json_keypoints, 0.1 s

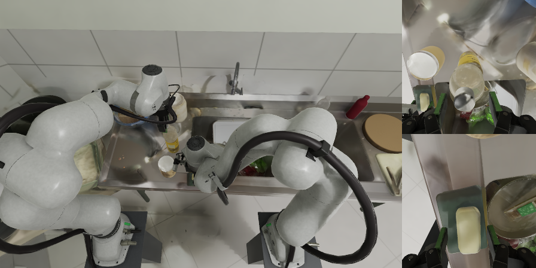R 236 -3 46, 0 0 -100, 99 -15 0, 62. L 417 150 240, 0 2 -100, 100 -5 0, 65. Camera -183 -40 1129, 53 2 -85, 1 -100 -2
{"right": {"points": [236.2, -2.5, 166.3, 195.3, 3.2, 46.5, 276.1, -9.0, 46.2]}, "left": {"points": [417.0, 147.5, 359.8, 459.6, 147.6, 239.8, 374.3, 151.7, 239.9]}}

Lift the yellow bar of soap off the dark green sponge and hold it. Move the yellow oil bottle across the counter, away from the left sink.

{"right": {"points": [237.0, -6.9, 160.2, 195.9, -1.1, 40.3, 276.9, -13.6, 40.0]}, "left": {"points": [412.6, 149.8, 353.5, 455.5, 152.4, 233.5, 369.7, 147.3, 233.5]}}
